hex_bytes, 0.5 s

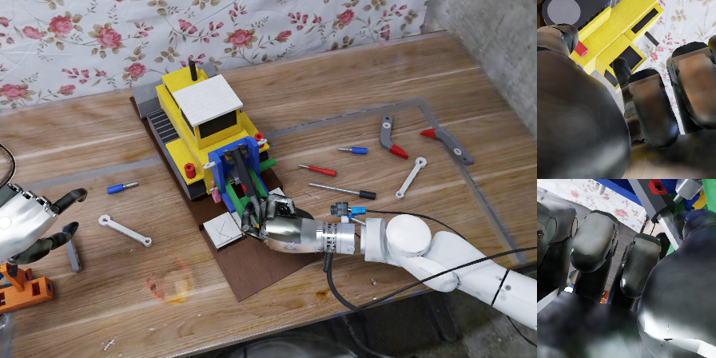R -25 761 460, -55 41 73, 83 16 54, 9, tips 54 -145 237, 54 -164 238, 48 -134 149, 70 -130 139, 78 -143 115. L -331 675 391, 29 69 66, 30 -72 63, 38, tips -28 133 240, -28 180 240, -7 147 143, 14 148 139, 24 161 123. Camera 893, 0 83 56, 100 0 0

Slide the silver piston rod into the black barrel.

8088017FF80A7F27F9B9E7E48578317F67C081E80080080080080080080080080080080080080080080091B800800800800800800800800800800800800800800800
